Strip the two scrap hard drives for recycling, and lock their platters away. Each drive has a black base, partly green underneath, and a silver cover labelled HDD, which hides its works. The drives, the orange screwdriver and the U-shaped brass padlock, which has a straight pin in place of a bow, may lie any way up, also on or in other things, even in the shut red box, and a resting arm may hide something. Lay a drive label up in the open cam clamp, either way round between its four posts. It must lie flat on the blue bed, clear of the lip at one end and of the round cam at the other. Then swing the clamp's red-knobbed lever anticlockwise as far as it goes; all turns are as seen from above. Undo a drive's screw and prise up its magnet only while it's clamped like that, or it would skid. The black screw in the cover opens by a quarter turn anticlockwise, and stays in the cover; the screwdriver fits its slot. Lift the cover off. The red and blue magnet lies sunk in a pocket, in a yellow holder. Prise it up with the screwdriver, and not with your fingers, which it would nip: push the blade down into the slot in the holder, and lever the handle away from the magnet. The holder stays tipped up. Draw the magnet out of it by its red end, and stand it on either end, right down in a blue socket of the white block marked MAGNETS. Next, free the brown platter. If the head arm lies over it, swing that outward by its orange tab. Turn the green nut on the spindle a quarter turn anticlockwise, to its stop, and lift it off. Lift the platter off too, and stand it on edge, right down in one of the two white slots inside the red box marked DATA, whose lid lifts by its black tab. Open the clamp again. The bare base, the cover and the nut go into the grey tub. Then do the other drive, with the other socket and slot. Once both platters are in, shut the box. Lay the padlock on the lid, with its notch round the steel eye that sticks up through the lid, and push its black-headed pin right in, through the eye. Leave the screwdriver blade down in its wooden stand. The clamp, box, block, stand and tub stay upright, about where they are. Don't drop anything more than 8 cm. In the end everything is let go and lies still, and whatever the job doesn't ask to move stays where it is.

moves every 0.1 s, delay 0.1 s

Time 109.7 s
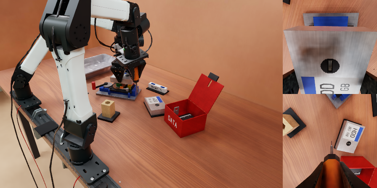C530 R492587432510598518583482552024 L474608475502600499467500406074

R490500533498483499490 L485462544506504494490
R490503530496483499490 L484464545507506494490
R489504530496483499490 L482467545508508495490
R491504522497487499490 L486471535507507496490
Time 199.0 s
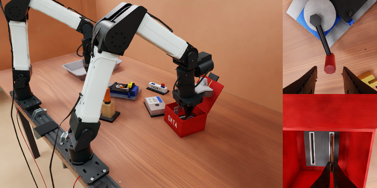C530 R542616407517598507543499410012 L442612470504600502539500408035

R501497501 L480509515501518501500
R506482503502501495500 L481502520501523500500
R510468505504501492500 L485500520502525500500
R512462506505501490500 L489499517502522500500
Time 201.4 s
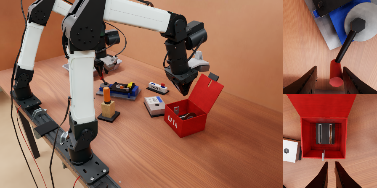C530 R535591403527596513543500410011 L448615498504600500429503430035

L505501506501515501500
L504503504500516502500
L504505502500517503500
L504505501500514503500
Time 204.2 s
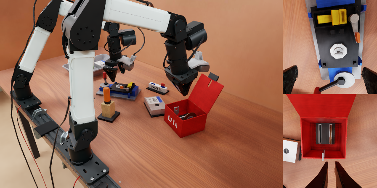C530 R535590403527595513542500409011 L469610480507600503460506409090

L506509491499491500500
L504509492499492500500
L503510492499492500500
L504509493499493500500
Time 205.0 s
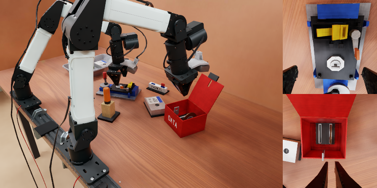C530 R535590403527595513542500409011 L472613477508600503468506405090

L498503497
L498503497
L498502497
L498502497
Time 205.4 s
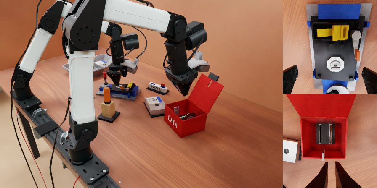C530 R535590403527595513542500409011 L472614477508600503470506405090

L498502498
L498502498
L498502499
L498502499
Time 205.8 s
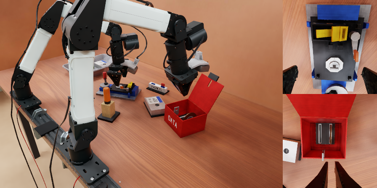C530 R535590403527595513542500409011 L472614477508600503471505405090

L498502499
L498502499
L498502499
L498502499
L498502499
L498502499
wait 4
L499507499499500501500
L498513498499500503500
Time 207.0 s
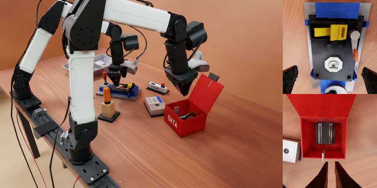C530 R535590403527595513542500409011 L471615476507600503470505405090

L498516498498500504500
L499514498498500503500
L500509499
L501506499499500501500
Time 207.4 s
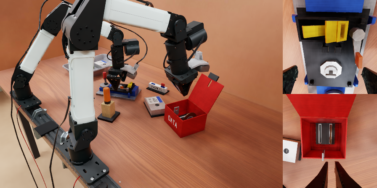C530 R535590403527595513542500409011 L470620476502600501470502405090

L501507499
L501509499
L501508499499500500500
L501506500
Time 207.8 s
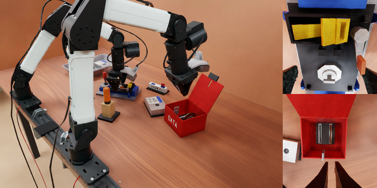C530 R535590403527595513542500409011 L469622476500600501470501405090

L502504500
L503502500
L503500500
L503500500
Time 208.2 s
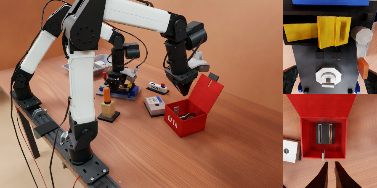C530 R535590403527595513542500409011 L469623475500600500470500405090

L502500500
hold
L501500501500500500460
L500500501500500501460
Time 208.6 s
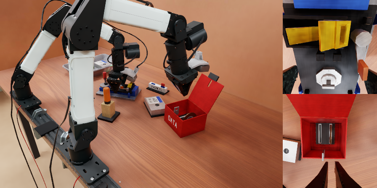C530 R535590403527595513542500409011 L470623475501600500470500405078

L500500500500500500460
L501500500500500500460
L500500500500500501460
hold
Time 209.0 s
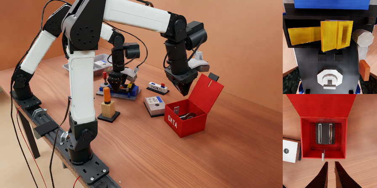C530 R535590403527595513542500409011 L470623475500600500470500405078

hold
L502500501
L502500501
hold
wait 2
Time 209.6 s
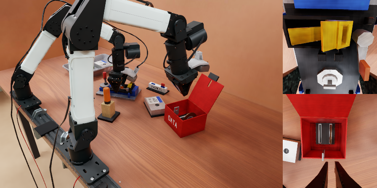C530 R535590403527595513542500409011 L470623475500600500470500405078

R495504509498492501540 L504487501501500496490
R490509518497483502540 L508475502502500493490
R487513523495477502540 L509460503502500492490
R486517525494474502540 L511446504502500492490
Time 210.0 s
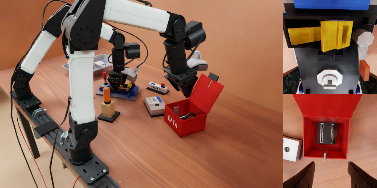C530 R533590406527595514551498414061 L469623475499600500470500405078

R489518520495479503530 L514443504503500490490
R492517521495480502511 L511442516504502489490
R494514524496479501500 L503445526504504489490
R495512524496480501500 L499446529504505490490
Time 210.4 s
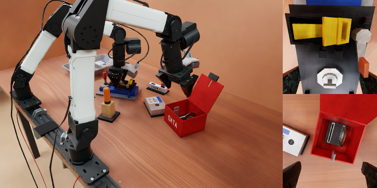C530 R531593412524596515567495426091 L470616477498600501469500405078

R495512523496480501500 L494450538505505490490
R496511523497481501500 L492454542506507489490
R495510524497480501500 L489456544507509490490
R498507521498484501500 L491460534507508491490
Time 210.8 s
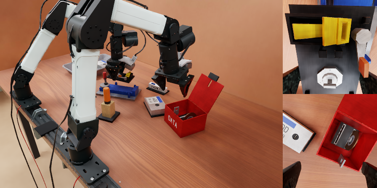C530 R528597417520597514579492439091 L466611488501600501466502406078

R498507521498484501500 L490463534507508493490
R497508522498483501500 L487465536507509493490
R494510524497481501500 L485465544508509493490
R495509520498485501500 L488465537508507493490
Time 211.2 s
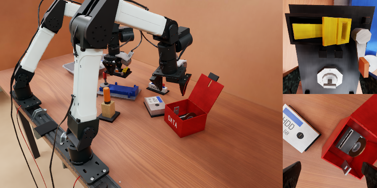C530 R526599421518597514587491451091 L461609498501600503460503408078

R496508520498485501500 L489470536507507494490
R496508521498484501500 L490474537507509495490
R495510524497482501500 L488479542506509495490
R495510520498484502500 L488483537506507496490
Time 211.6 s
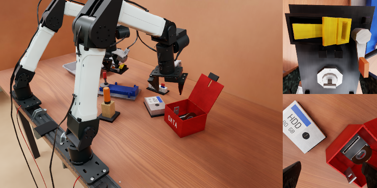C530 R524601425516598513593490464091 L457608509502600505455505411078

R495510520497484502500 L487485538506508497490
R494510521497483502500 L488486540506509497490
R492511524497481502500 L486486545506510497490
R493510518497485502500 L489485537506507497490
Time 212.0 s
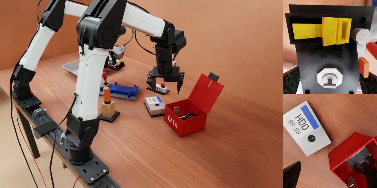C530 R522604430513598512597490479091 L451608521503600507449507414078

R494510518497485502500 L488484536506508497490
R493511520497483501500 L488484538506509497490
R492512523496481501500 L485484543506510497490
R493511518497485501500 L487485534505507497490
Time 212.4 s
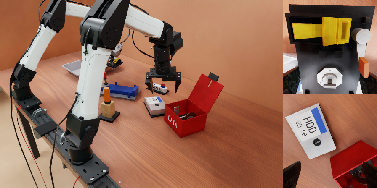C530 R519606434511599511599490494091 L447608533505599510444511418078

R495511517497485501500 L486485534505507497490
R495511518496484501500 L487485536505508497490
R493513522496481502500 L485486541506509497490
R494512517496485502500 L487486533505507497490
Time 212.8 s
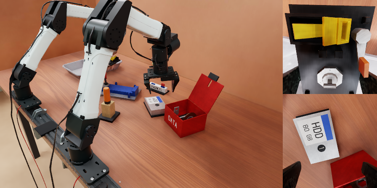C530 R518608438509599509599490506091 L444608542505599511440512421078

R493518512496486502500 L486488532505508498490
R492524510496487503500 L488489535505509497490
R488532508494486504500 L485492540505509497490
R490528507495489503500 L486491531504507497490
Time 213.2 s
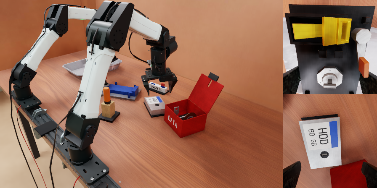C530 R516612440507599507598492518091 L439610553507599513435514425078

R492521504496493503500 L486495530505507498490
R495514501497495502500 L490496527505507497490
R496514500497497502500 L492498528505507497490
R496514500497497502500 L492495524504505497490
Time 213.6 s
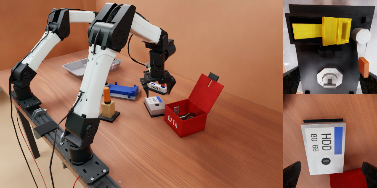C530 R515614442507600507597492522091 L434616561506599514431514429078

R495514499497497503500 L494496516504504497490
R495512499497498503500 L497495508503503497490
R497507500498498502500 L499497503502502498490
R498503500 L497497499
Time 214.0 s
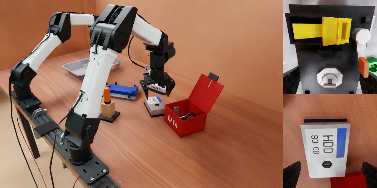C530 R515617441505600504597494524091 L433619563507599514429515431078

L498497500
L497496500501501498490
L497498499
L496501499500500500490
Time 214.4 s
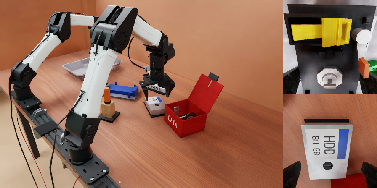C530 R514618441505600504597495524091 L434620564508599514429516431078

L496501498
R500499502 L496500498
R500499502 L496500498
R500499502 L496500498
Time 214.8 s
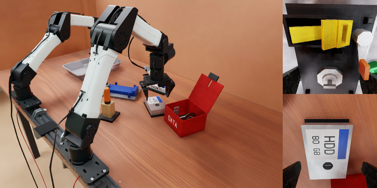C530 R514618441504600504597495524091 L434621564509599514429516431078

L496499498
L496499498
L496499498
R501499501 L496499498
R501499501 L496499498
L496499498
L496499498
L496499498
L496499498
L496499498
L496499498
L496499498
L496499498
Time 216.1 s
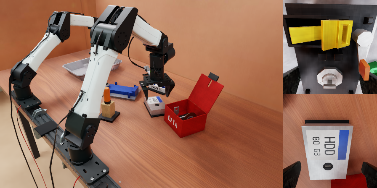C530 R514617442504600504597495525091 L434621564509599515429516431078

R498511499498500502500 L496499498499500501514
R496522497496500504500 L496499498499500501514
R495530496495500504500 L496499498500500501512
R496530496496500503500 L496500498
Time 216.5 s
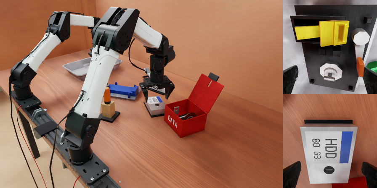C530 R514623441501600501597499525091 L434621564509599515429517431090

R497519497 L496492498500500500500
R496511495 L497483499502500499500
R495507494 L495469496503500498500
R495507493 L494456494505500497500
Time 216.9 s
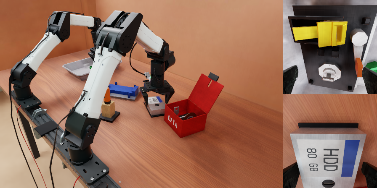C530 R514626442501600501597499525091 L433622562508599513429514431090

R495507493 L496445497507500496500
R495507493 L495442496509500495500
R496506494 L492452491508500496500
R498503497 L491462488506500497500
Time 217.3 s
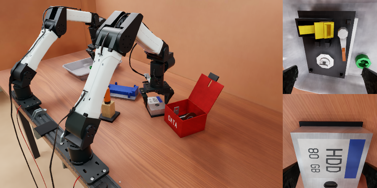C530 R513627441500600499597500525091 L431612559510598516429518432090

R499501499 L492467491506500497500
L494469494506500497500
L495470495506500497500
L495471496506500497500
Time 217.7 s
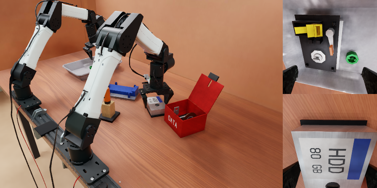C530 R513627440500600499597500525091 L429609555510598517429519432090

L496471497506500497500
L496471497506500497500
L496471498506500497500
L497473499506500497500
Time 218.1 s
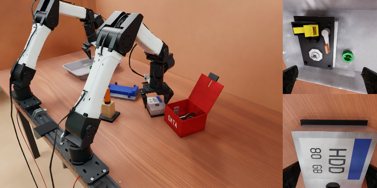C530 R513627440500600499597500525091 L428607553511598518429520432090

L498475501506500497500
L499477502505500497500
L499477502505500497500
L499477503505500497500
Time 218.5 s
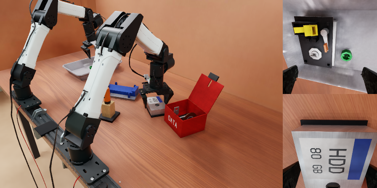C530 R513627440500600499597500525091 L427607553511598518430521432090

L499477503505500497500
L499480503504500498500
L499488502503500499500
L499496502
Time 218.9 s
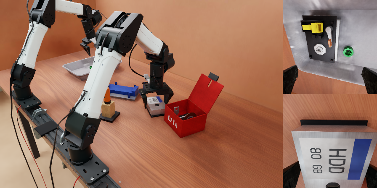C530 R513627440500600499597500525091 L428601553513597522430525433090

L499500501
hold
hold
R500500500499500500460
R500500500500500500460
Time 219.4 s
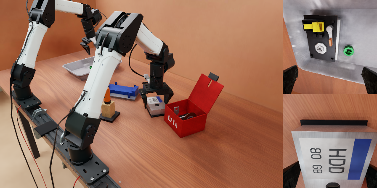C530 R513627440500600499597500525073 L427601553513597522430525433090

R500500500500500500460
R500500499499500500460
R500500499499500500460
hold
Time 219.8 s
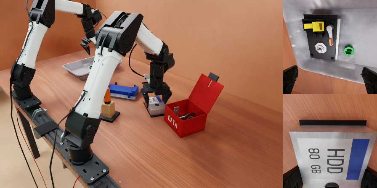C530 R513627440500600499597501525074 L427601554513596523430525433090

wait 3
R503488504503500498490
R506476507506500496490
R507460509506500495490
R508443511507500495490
R501433519508494494490
R496429530511489492490
R485443535510481493490
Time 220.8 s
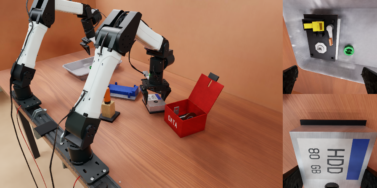C530 R510619441498600496596503528074 L427601554513596523430525433090

R478460536507477495490
R486470526506482496490
R485475526506481496490
R483479528506479497490
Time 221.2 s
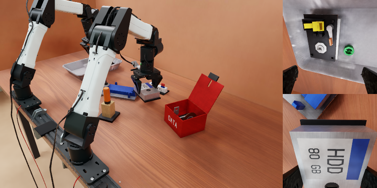C530 R501613450500600498588501548074 L427601554513596523430525433090

R488481523505483497490
R483483527505480497490
R480484528505478497490
R486484524505482497490
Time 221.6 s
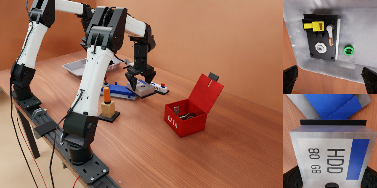C530 R494612456500600499578501562074 L427601554513596523430525433090

R482483526505480497490
R481483528505479497490
R487483524506483497490
R483484526506481498490
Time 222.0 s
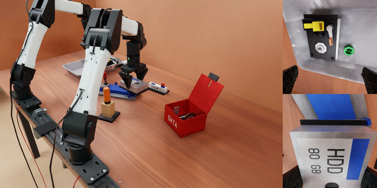C530 R486612463501600499565500576074 L427601554513596523430525433090

R480483528505478498490
R486483525506482498490
R483484525506481498490
R484483523506482498490
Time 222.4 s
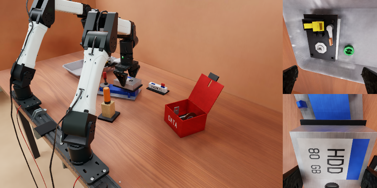C530 R479612468501600499550500587074 L427601554513596523430525433090

R485483525506482498490
R488489519505486499490
R493494513504489499490
R499497509504493499490
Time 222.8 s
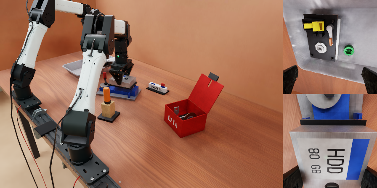C530 R474614473501600499537501593074 L427601554513596523430525433090

R500496508504494499490
R500495507504495499490
R498497505503495499490
R498499504502495500490
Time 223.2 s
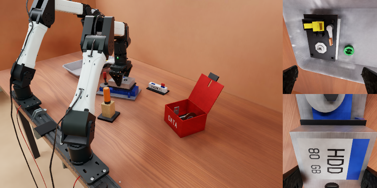C530 R473615474501600500534499594074 L427601554513596523430525433090

R498501502501496500490
R499501501501496500490
R500497501501497500490
R500494501502497500490
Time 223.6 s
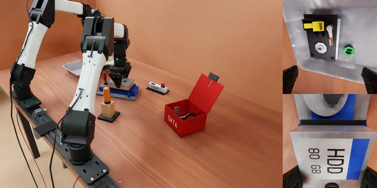C530 R472618474501600499532501595074 L427601554513596523430525433090

R501493502502498500490
R501492502502498500490
R501492502502498500490
R501492502503498500490
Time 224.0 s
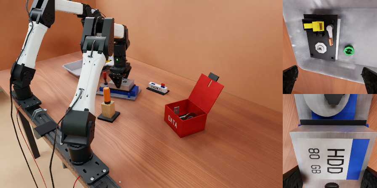C530 R472618474501600499531501595074 L427601554513596523430525433090

R501492502
R500493501
R501492501
R500491501
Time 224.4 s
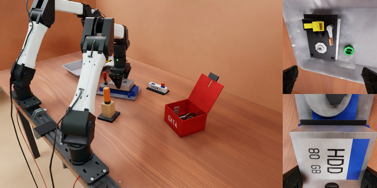C530 R472618474501600499530501595074 L427601554513596523430525433090

R501491502
R501491502
R501491502
R501493502
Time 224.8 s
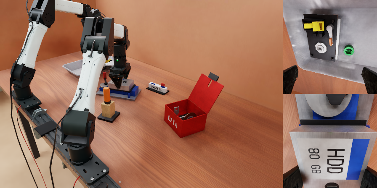C530 R472617474501600500530500595074 L427601554513596523430525433090

R501496501
hold
hold
hold
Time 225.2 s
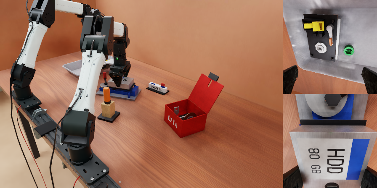C530 R472616475501600501530499595074 L427601554513596523430525433090

R501503499
R503505499499501500490
R503507498498501501490
R502509498
R501512498497500501490
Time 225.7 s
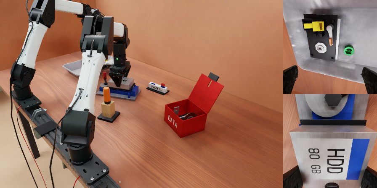C530 R472616475500600501530499595074 L427601554513596523430525433090

R502515497496500501490
R502515497496500500490
R502514497496500500490
R502514497496501500490
R502514497496501500490
R502514497496501500490
R502514497496500500490
R502514498496500500490
R502513499497500500490
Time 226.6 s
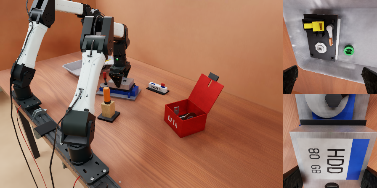C530 R472618474500600500530500595074 L427601554513596523430525433090

R502508500
R502501500
hold
hold
